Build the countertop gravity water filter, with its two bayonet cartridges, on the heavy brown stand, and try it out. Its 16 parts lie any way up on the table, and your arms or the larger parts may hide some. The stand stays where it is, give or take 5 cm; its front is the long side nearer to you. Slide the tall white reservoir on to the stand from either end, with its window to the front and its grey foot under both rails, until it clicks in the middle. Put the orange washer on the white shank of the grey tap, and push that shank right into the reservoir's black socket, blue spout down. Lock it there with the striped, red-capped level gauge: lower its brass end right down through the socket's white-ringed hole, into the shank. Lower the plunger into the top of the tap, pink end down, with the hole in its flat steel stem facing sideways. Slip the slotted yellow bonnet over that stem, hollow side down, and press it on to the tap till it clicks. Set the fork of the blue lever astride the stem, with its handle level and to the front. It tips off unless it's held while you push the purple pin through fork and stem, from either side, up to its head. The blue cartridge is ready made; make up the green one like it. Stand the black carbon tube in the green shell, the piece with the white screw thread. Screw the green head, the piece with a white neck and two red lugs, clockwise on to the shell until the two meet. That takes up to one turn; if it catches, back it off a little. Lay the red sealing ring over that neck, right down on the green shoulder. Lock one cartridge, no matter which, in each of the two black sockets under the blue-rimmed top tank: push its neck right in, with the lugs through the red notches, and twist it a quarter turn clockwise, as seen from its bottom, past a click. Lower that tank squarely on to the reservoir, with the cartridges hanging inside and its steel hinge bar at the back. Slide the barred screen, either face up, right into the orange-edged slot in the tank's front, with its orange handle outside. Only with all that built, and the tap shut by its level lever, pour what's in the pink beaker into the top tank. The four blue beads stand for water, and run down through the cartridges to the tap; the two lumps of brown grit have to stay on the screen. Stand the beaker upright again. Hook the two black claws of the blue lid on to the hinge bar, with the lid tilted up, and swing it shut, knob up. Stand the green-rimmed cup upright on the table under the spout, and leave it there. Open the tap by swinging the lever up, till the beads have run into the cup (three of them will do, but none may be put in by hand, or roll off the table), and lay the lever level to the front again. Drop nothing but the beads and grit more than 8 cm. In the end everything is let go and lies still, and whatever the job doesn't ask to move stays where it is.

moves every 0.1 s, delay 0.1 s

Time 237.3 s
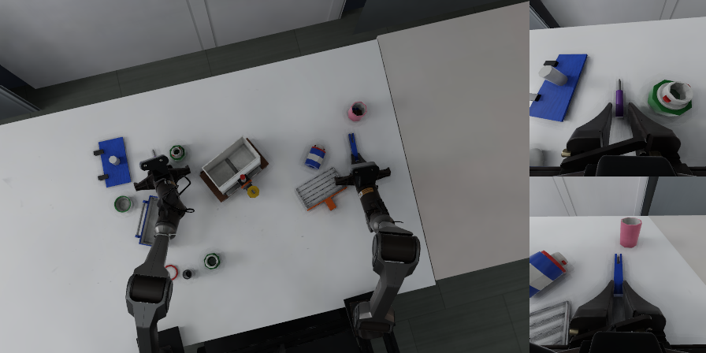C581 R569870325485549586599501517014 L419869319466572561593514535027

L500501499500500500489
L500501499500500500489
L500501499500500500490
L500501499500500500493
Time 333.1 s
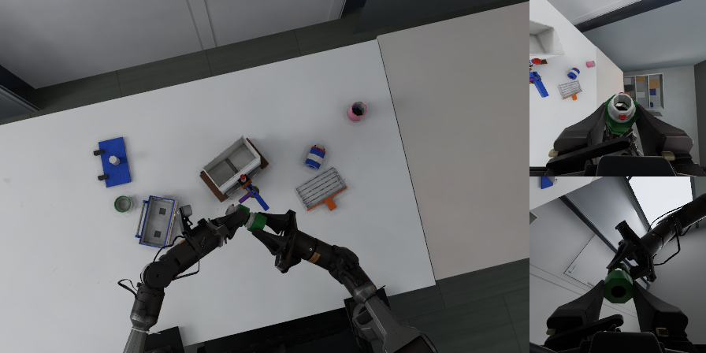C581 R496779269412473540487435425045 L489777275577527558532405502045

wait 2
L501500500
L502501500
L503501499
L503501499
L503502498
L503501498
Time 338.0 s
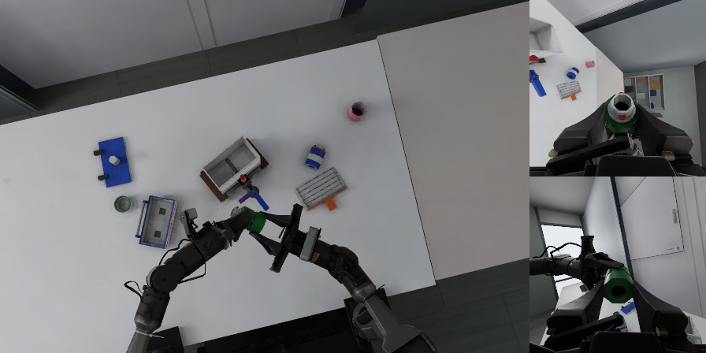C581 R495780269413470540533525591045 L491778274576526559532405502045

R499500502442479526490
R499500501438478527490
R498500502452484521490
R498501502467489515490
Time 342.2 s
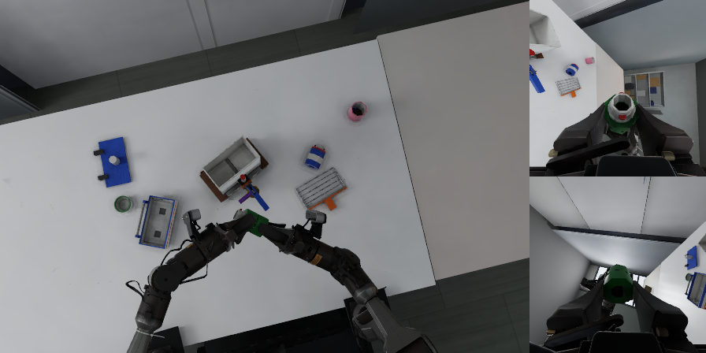C581 R497780268414470540477595521045 L493778273578527557532405502045

R496499503500500500512 L497498503
R495498501 L496498503
R495498499 L496498503
R495498499 L497498503
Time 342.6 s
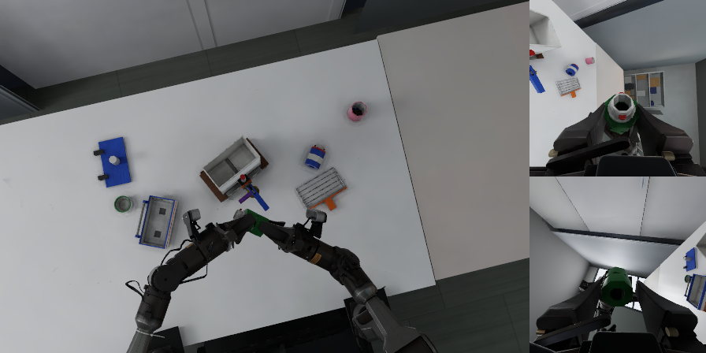C581 R497780269414471542478595521058 L493778273578527557532405502045

R495498499 L497498502
R495497499520506491500 L497498502
R495497499541513481500 L497498503
R495497499556519474500 L496498503
R495497499561520472500 L496498503
R495498498562521471500 L496498503
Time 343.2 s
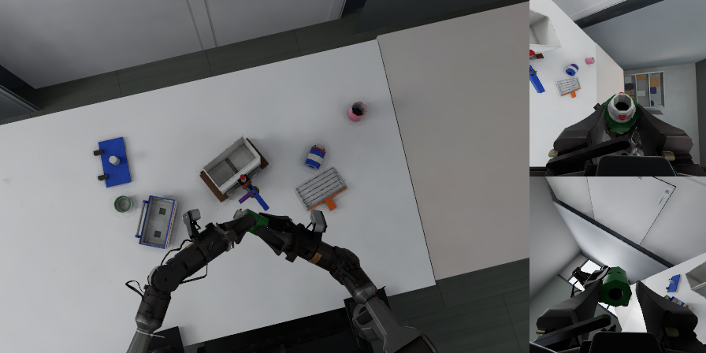C581 R497781269414470542502580561058 L493778273578527557532405502045

R495498499562521471500 L497498502
R495498499562521471500 L497498502
R495498499562521471500 L497498502
R495498498548515478500 L497498502
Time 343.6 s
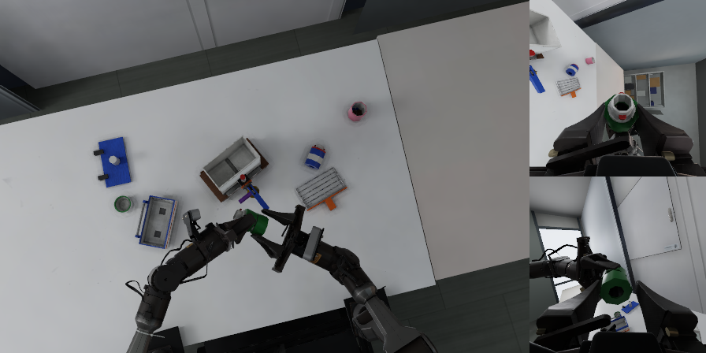C581 R497781270414470542539515591058 L493778273578527557532405502045

R495497498534509484500 L497498502
R495497498537510483500 L498498502
R495497499549515478500 L498498502
R496498499548515479500 L498498502
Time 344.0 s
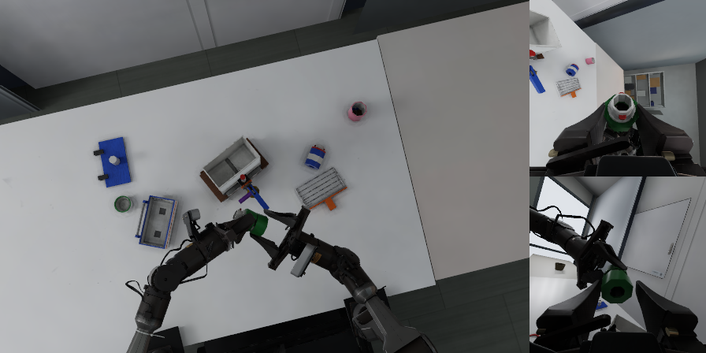C581 R497780269413470540549463579058 L493778273578527557532405502045

R496498499540512482500 L498498502
R496498500522506490500 L498498502
R496498499511502496500 L498498501
R496497499504500499500 L499498501
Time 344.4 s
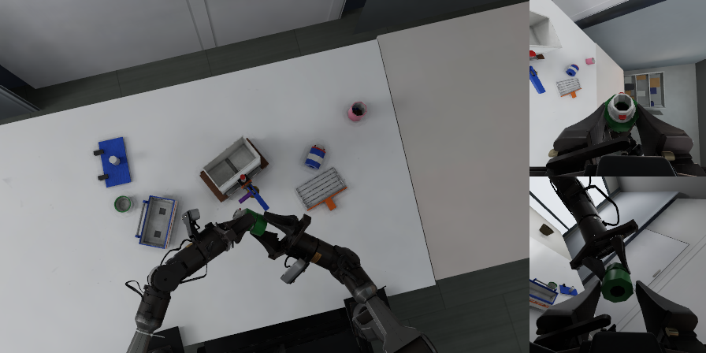C581 R497780270413471540547427550058 L493778273578527557532405502045

R496498499 L499498501
R496498499 L499498501
R496497500 L499498501
R496497499 L499498501
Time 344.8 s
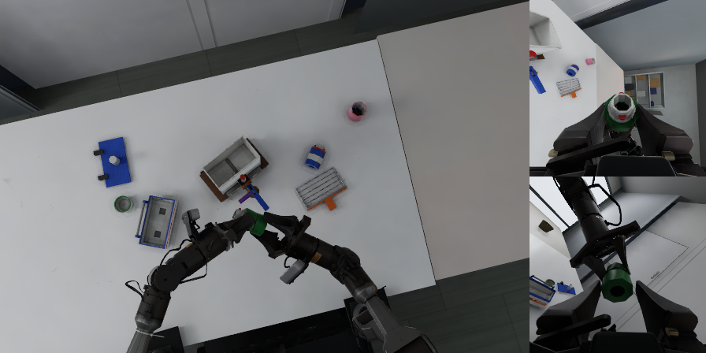C581 R497780270413471540547425547058 L493778273577527557532405502045

R496498499
R496498500
R496498499
R496498499
R496497499
R496498500
R496498499
R496497500499498501508
R495497500499498501508
R495497500519505492500
R495498500539512483500
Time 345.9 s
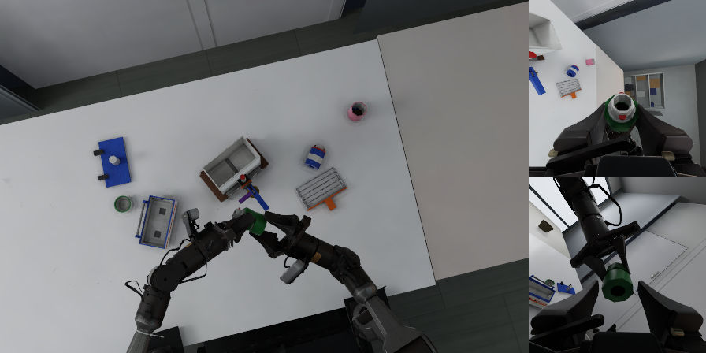C581 R497780270413471540546424545065 L493778273577527558532405502045

R495498500554518476500
R495498500559519474500
R496498500560520474500
R496498500560520474500
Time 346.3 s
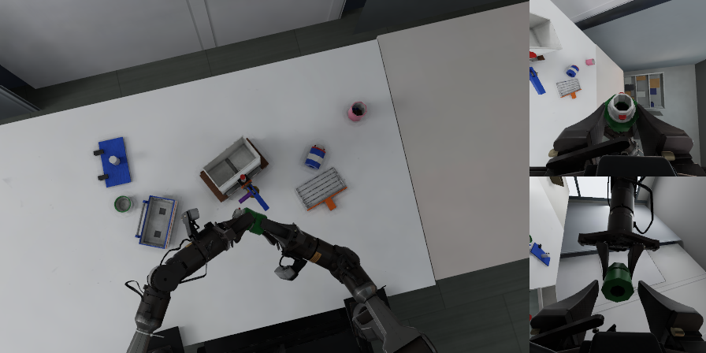C581 R497780270413471540525404487065 L493778273577527558532405502045

R496498499560520473500
R496497499560520474500
R496497499541512483500
R496497499521505491500
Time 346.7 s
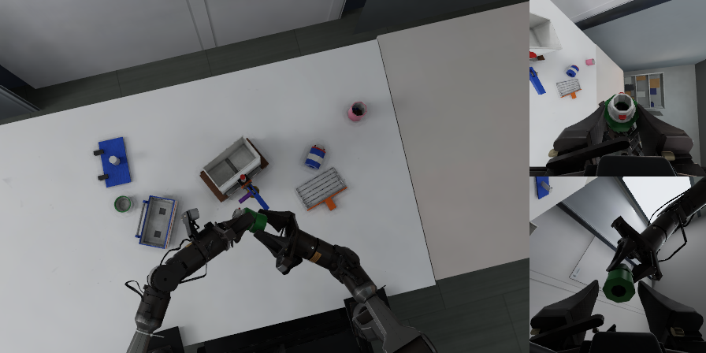C581 R497780270413472540488432428065 L493778273577527558532405502045

R496496499506500498500
R496496498
R496496499
R496497499
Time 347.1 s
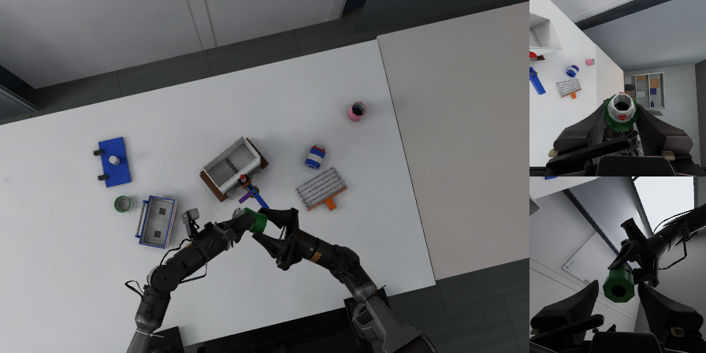C581 R497780270413472540482441421065 L493778273577527558532405502045

R496497499
R496497498
R496497498
R496497499
R496497499
R496497498
R496497499
R496497499501498501460
R496497498501498501460
R496497498500498501460
R497497499500498501460
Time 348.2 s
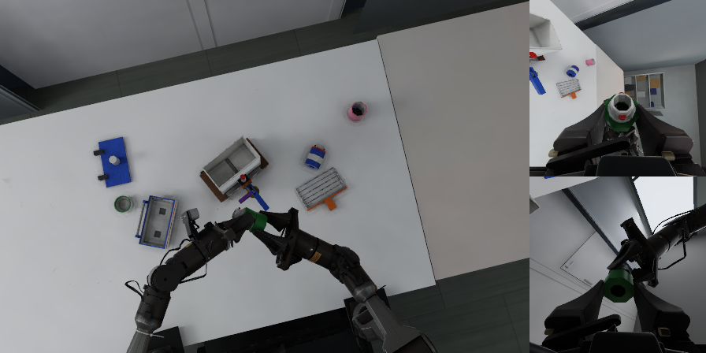C581 R497779270413472540482442421047 L492778273577527558532405502045

R497497499500498501460
R497497499500498501460
R497497499479491510490
R497497499459484519490
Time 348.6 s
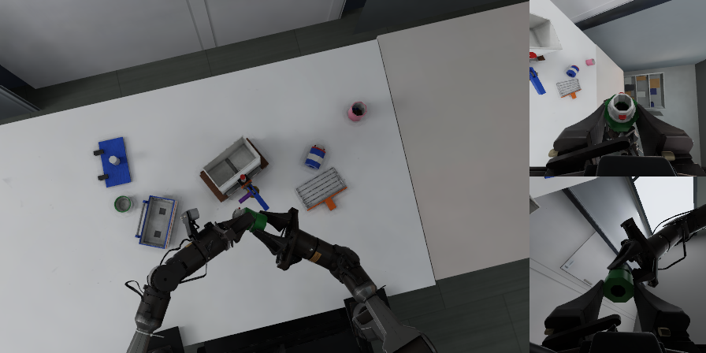C581 R497779270413472540484440422047 L492778273577527558532405502045

R497497499444479526490
R497497499437477529490
R498496499436476530490
R498496499436477530490
